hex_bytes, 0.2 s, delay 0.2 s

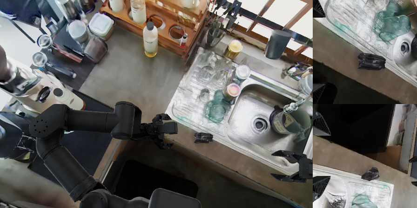R 494 1062 -33, -70 71 10, 15 1 99, 74. L 80 1143 106, 58 81 5, 8 1 -100, 108. Camera 1253, 0 98 20, 100 0 0

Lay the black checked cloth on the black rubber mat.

8008008008008008004C99668219327917FE896000
